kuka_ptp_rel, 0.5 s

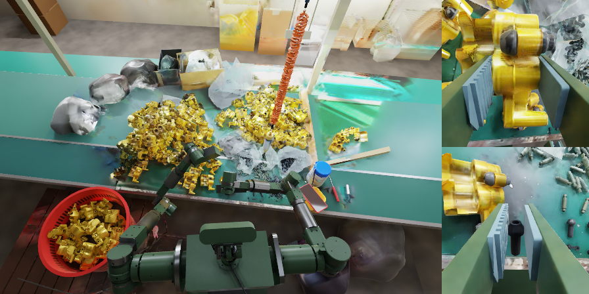R joints 165 -96 -154 -96 42 128 79, 421 -70 95, 46 -20 -87, -9 -98 17, 13. L joints -135 -100 131 -95 -27 105 -66, 570 48 146, 28 -36 -89, 10 -91 40, 34. Camera -106 17 1305, 55 -1 -84, -5 -100 -1

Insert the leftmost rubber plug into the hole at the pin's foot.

R: PTP_REL {A1 0.12, A2 -8.43, A3 -7.86, A4 3.18, A5 -16.93, A6 -2.82, A7 -37.38}
R: GRIP(0.0)
L: GRIP(0.0)
